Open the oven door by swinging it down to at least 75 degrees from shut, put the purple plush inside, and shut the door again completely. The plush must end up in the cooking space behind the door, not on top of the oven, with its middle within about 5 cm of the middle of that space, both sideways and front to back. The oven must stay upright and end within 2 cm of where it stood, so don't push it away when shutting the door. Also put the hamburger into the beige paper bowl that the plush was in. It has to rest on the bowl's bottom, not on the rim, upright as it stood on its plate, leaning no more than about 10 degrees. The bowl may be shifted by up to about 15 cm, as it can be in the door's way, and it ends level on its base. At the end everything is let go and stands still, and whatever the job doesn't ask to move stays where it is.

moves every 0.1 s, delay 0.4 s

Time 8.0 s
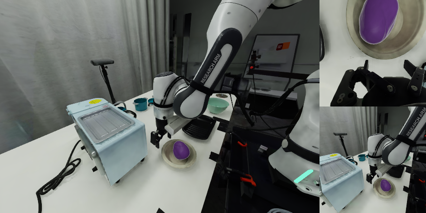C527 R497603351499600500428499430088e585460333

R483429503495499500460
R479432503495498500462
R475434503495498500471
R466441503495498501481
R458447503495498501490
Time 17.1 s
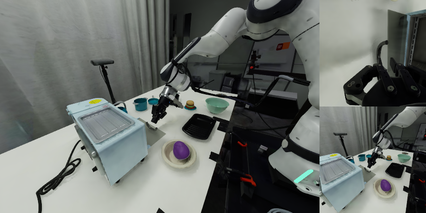C527 R487594382457575450440435454029e594472365

R534490469501506479540
R530492474500506482531
R530491470501506481522
R532489467501506479513
R527489472501505482500
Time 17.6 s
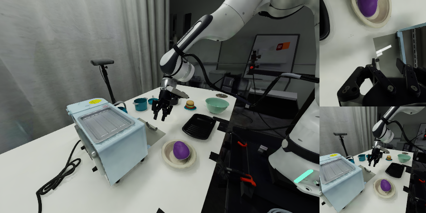C527 R497588369476586454422455457071e595461351

R527488470501505482500
R527488472501506482500
R527489473501506482500
R519490481501504487500
R516490484501503489500
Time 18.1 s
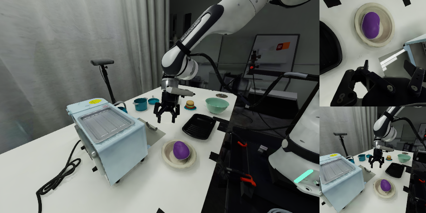C527 R506587358493590456411474462088e596457344

R515490486501503490500
R514491486501503491500
R513491487500503492500
R511491488500502492500
R510491490500502493500
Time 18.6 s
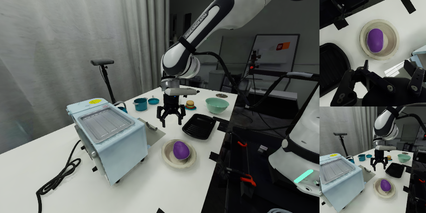C527 R511587352504590457407488465088e597455339

R509491491500501493500
R509491491500501494500
R508491491500501494500
R506491494500501496500
R504492496500501497500
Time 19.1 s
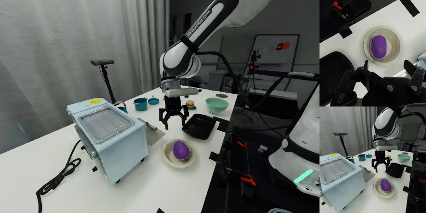C527 R515586348510590458406495468088e597454338

R503492497
R503492498
R502492498
R502492498
R501493498
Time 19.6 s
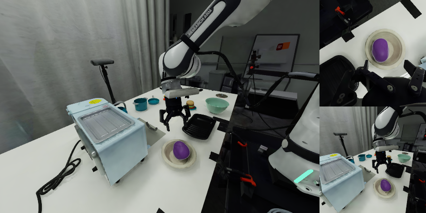C527 R516586346513590458405498469088e597454337

R500494499
R499497499
hold
R498501500
R498501500
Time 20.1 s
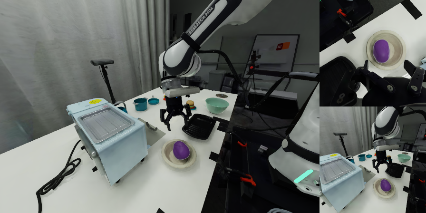C527 R517584346514590458405500469088e598453336

R498501500
R498501499
R498501499
R498501499
R498501499
R498501499
R498501499
R498501499
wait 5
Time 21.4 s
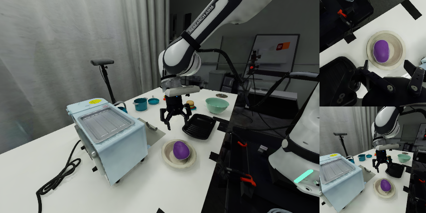C527 R517584346514590458405500469088e598453336

hold
R501513493
R503527487
R504529487
R504535486
R504535487
R503528491
R503525492502501502500
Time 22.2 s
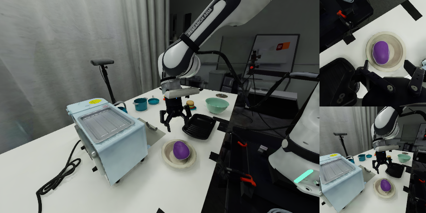C527 R517588343515589456405501468088e596455337

R503522493503501502500
R503520493503501502500
R502515495503501502500
R502513496502501502500
R502512497502501502500
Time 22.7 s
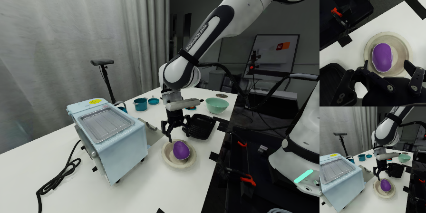C527 R519598339516588456405501468088e592457340

R502512497502501502500
R502513497503501502500
R502513496503501502500
R503513496503501502500
R502510497502501502500
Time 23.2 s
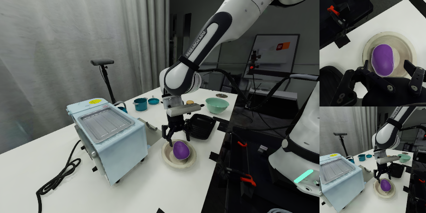C527 R519601337516588456405501468088e590458341

R502507499
R501505500
R501504501503501502500
R501504501503501502500
R501504501503501502500
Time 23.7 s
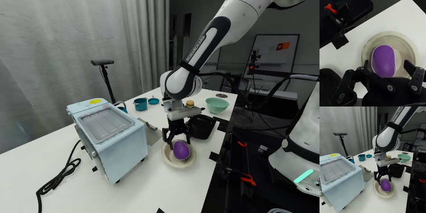C527 R520604336516588456405501468088e589459341

R502503500
R502501499
hold
R501498500
R501497501
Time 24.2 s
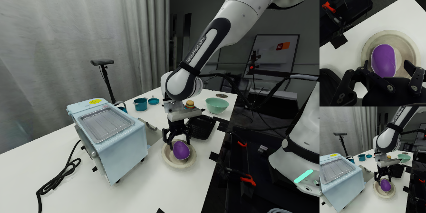C527 R519606336514589457405500469088e589459341

R501497501
R501497501
R501498500
hold
hold
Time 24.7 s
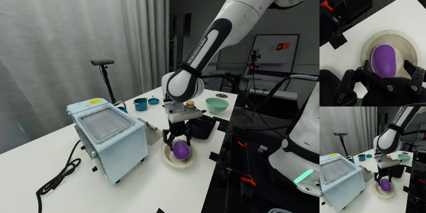C527 R520606336513590458405500469088e589459341

hold
R500500500499500499460
R500500500499500499460
R500500500499500499460
R500500500499499499460
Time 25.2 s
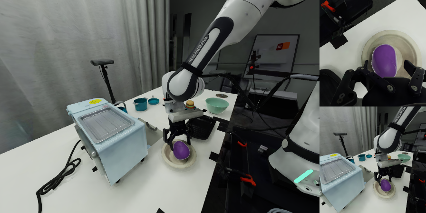C527 R520605336513590458405500469088e590459340

R500500500499499499460
R500500500499499499460
R499500500499499500460
R499500501500500500460
R498500501500500500460
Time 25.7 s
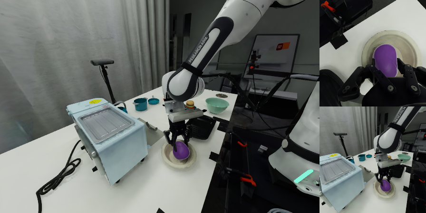C527 R520605336514590458405500469053e590459340

hold
hold
hold
hold
hold
hold
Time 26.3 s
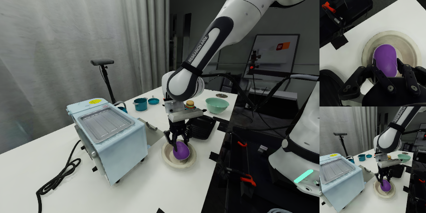C527 R520605336514590458405500469053e590459340

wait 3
R500483500499501500490
R500465500
R499448501495509501490
R498436503492516503490
R491441513490521504490
R484452522489523504490
R488471519492517503490
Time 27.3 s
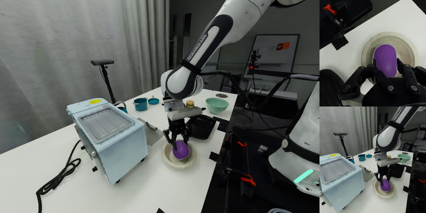C527 R518598335513588454404500473053e592457339

R482485522492516502490
R476494523491516502490
R473497523491516501490
R468498527489517501490
R464499530488518502490
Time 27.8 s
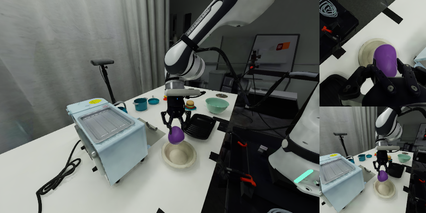C527 R512583342497583444400494496052e598454338

R466499529489517502490
R465499530489517502490
R463498531489518502490
R466498528489517502490
R464498530489518502490
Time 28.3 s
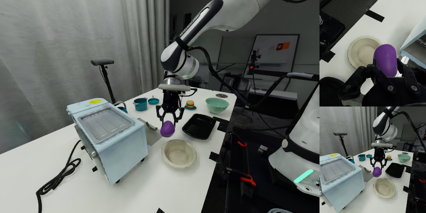C527 R502582351484577438401492515052e595457344

R463498531488518502490
R466498529489517501490
R463499528488518502490
R460499527487520502490
R467500522489517502490
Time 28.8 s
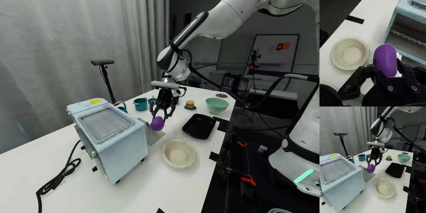C527 R490581361469569434407492535052e591463352

R464503511489519502490
R460506501488521502490
R468507498492518501490
R470510489494514500490
R470511482496511500490
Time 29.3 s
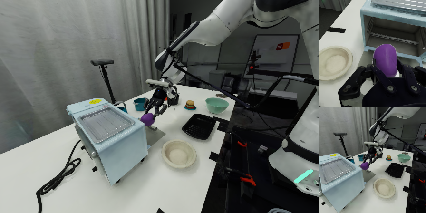C527 R476580368452557433417497556052e587470358

R467512476497511500490
R465514472498509499490
R465515470499507499490
R472513479500505499490
R472513482500505499490
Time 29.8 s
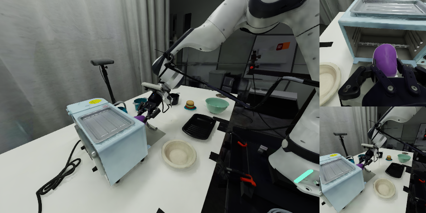C527 R464583361442551436425500567052e583474359

R474512485500505499490
R477511489500505499490
R479513490501504499490
R482514492501504499490
R484514495501504499490
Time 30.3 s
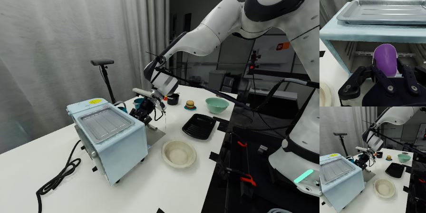C527 R455586351442550436426501568052e578477358

R487512498500505498490
R489511500500505498490
R490511501500505499490
R491511501501505499490
R491511501501504499490
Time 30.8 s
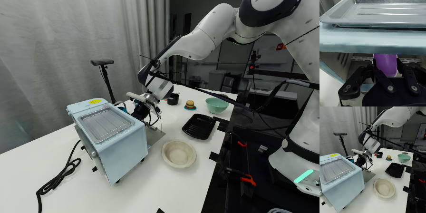C527 R450589345442550436426501567052e574480357

R492511501501504499490
R492511501501504499490
R494509503501504499490
R495507504501504499490
R496505505501504499490
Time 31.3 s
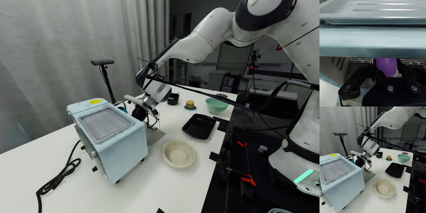C527 R447592343442550436426501568052e572483357

R497505506501504499490
R498505506501504499490
R498505505501504499490
R499504504501504499490
R500502502
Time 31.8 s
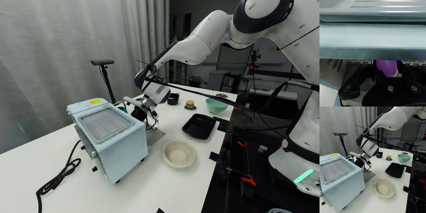C527 R446593343442550436427501568052e571484357

hold
R502501501
R503500500
R503500500
R503500500
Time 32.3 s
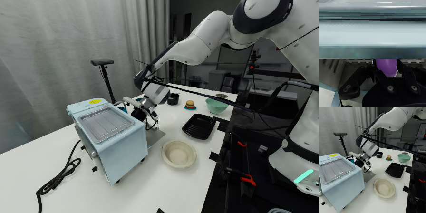C527 R445594344440551439429501570052e571484357

R503500500
R503500500
R503500500
R502500499
hold
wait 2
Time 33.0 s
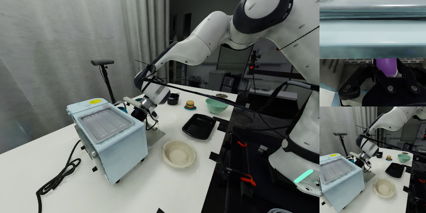C527 R445594344440551439429501571052e571484357

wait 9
R500500501500499501537
R500500501500499500537
R500500501500500500537
R499500501500500500529
R499499502500500500520
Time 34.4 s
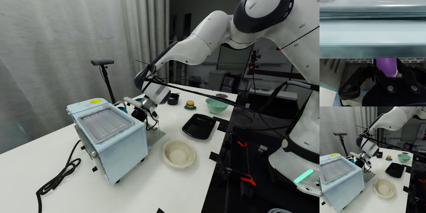C527 R446594344440551439429501571055e571484357

R498498502500500501511
R498498502
R498498502
R498498501
R498498501
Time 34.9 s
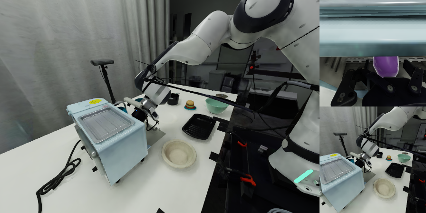C527 R446594343440552439429501570088e571484357

R498498501
R498498500
R499499500
hold
R508497508
R516494516
R524491524
